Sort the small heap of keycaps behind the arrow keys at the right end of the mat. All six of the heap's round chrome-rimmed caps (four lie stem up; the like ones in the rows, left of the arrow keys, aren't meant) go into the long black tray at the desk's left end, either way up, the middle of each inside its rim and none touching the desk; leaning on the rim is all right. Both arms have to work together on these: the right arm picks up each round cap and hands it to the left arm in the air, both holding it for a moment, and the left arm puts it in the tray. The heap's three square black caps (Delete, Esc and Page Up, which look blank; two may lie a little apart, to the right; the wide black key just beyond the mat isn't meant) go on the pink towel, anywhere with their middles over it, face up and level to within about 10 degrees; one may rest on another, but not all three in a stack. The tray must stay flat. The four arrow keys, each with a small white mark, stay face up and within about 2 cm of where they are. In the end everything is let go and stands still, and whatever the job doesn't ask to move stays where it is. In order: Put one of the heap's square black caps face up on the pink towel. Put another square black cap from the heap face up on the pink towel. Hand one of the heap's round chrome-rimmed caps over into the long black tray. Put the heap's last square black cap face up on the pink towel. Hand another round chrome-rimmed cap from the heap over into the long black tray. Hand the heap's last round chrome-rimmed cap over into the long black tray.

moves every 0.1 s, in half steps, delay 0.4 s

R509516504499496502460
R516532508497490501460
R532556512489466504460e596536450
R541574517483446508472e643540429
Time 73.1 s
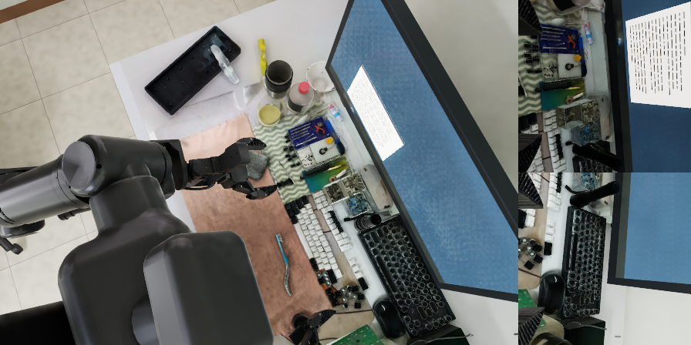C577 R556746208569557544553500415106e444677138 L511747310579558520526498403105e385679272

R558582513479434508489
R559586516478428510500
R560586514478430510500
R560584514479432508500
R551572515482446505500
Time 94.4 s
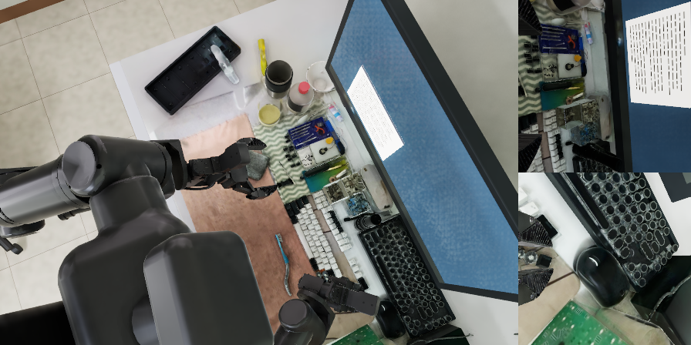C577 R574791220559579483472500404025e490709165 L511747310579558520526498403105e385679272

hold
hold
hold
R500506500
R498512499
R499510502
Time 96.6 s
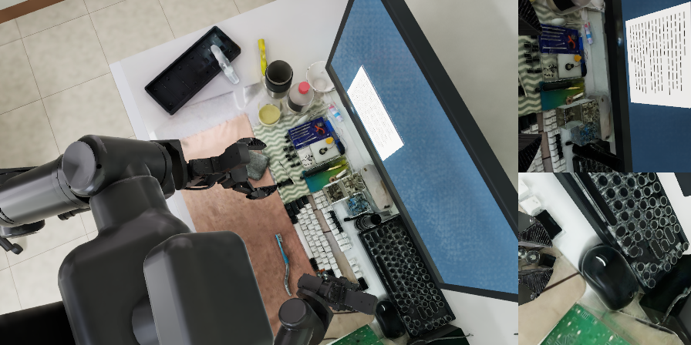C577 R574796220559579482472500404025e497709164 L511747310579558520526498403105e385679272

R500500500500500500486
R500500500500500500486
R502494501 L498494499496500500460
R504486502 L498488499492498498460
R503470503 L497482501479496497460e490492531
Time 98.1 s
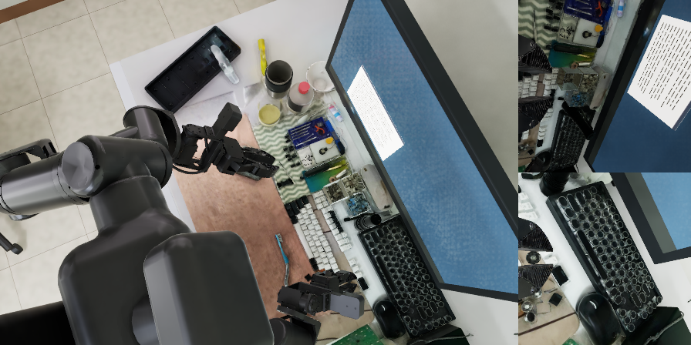C577 R566775234568572513497520402015e493704149 L510741308583556494530448420027e384679281

R431442567539446478490e502488486 L493492506447492495500
R433442568539446478490e504502502 L497492507448492494500
R438444568541446479490 L496494505448492494500
R442440572541446477490 L497494501448492494500
R444438573540448476490 L496494498445492495500
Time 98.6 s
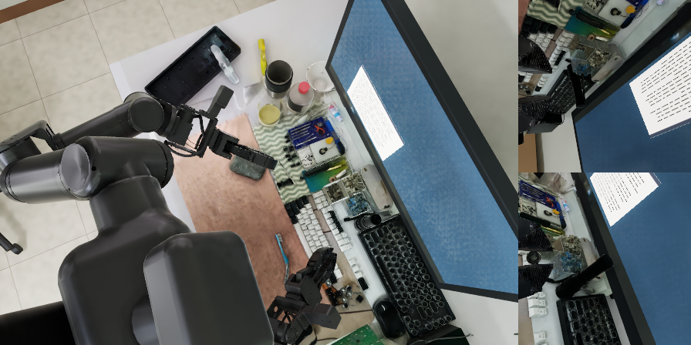C577 R546755256555538574554552433014e494696134 L509736309587541474529413461027e387681290

R442436577541448477490 L497494497447494495500
R442438579541448477490 L498496495450494494500
R445440580536454479490 L499496493456494495500
R446440583533458482490 L500494491462496496500
R450452574523472489490e506524582 L502492486475498497500
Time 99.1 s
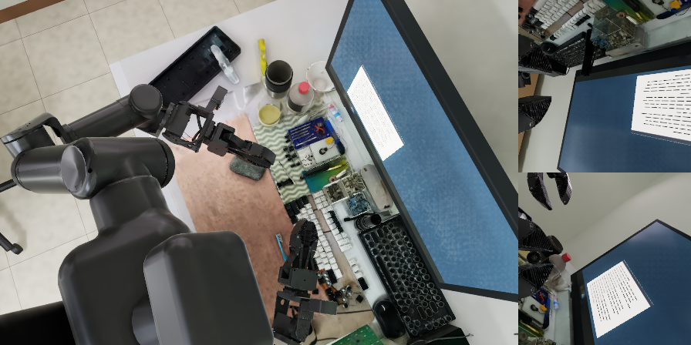C577 R528738275513497599585552491014e499699141 L508733309592520465524403509027e390684297

R460466563511488494490e491516558 L507492481483498499500
R473488540 L506494483491498500500
R486500526 L505496485
R494504513 L503498493
R497498505
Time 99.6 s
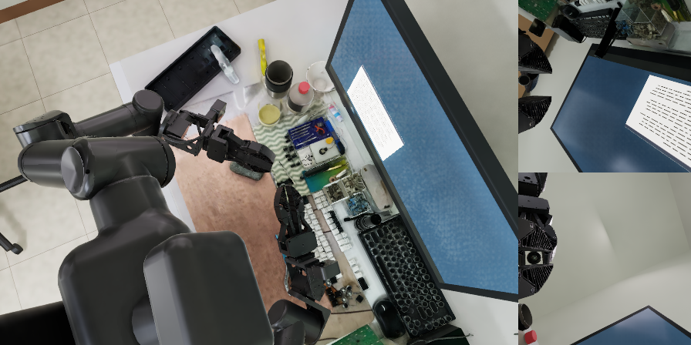C577 R514724293477470593587536533014e505707162 L508730307594504465519411541027e393686300

hold
hold
L504496491
L508492484
L508490477
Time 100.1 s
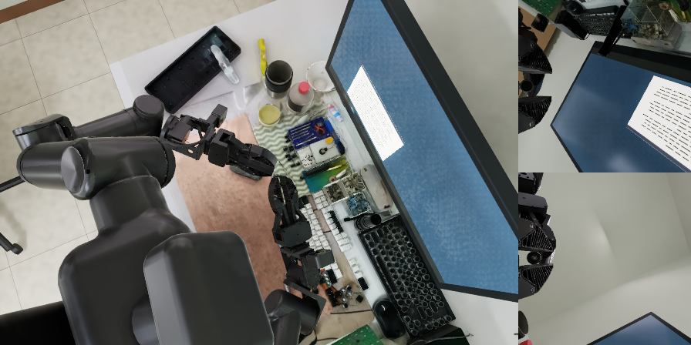C577 R511724298476470592587536535014e503708167 L509730304594504466519412543027e392686299

L508490477
L506494483
L505496489
L503500495
hold
hold
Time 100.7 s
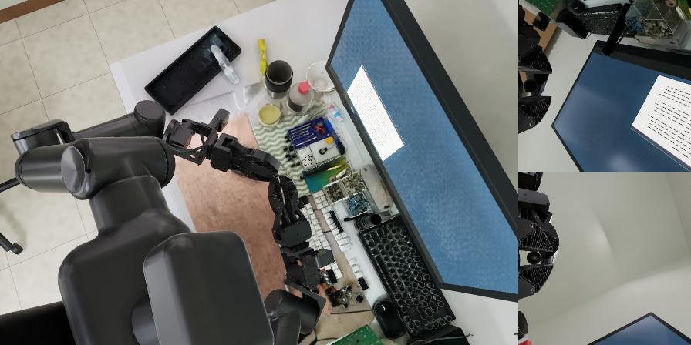C577 R511724298476470592587536535014e503708167 L511728301594504466519412543027e392686296

hold
L498500499500502500473
L498500499500502500473
L500500500500500500482
L500502500500500500486
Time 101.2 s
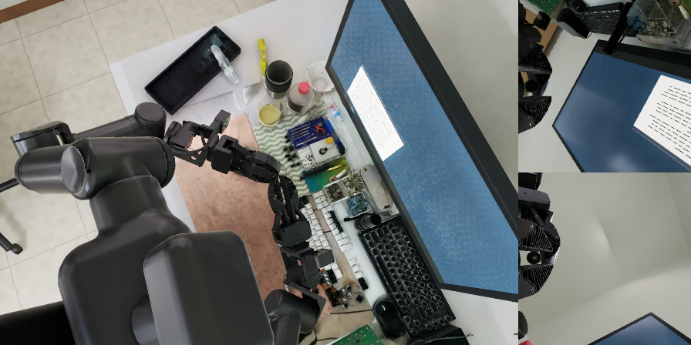C577 R511724298476470592587536535014e503708167 L511728300594503466519412543027e391686295

L500502500500500500486
L498502499500500500486
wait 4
R500500500500500500514 L500500500
R500500500500500500512
R500500500500500500510
hold
R506496487 L492504518
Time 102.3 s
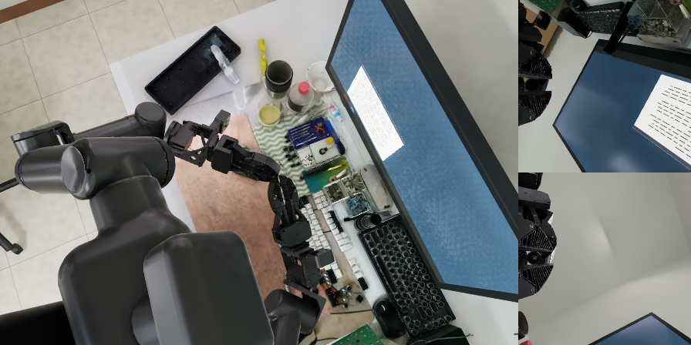C577 R511724298476470592587536535015e503708167 L511728300594503466519412543014e392686296

R514492475 L482510534
R534514450494502499500 L463528571507496508490
R547534431487506499500 L446540594513494515490
R559556419472514498500 L430550613528488530490
R565566417461520498500 L422552621537484544490
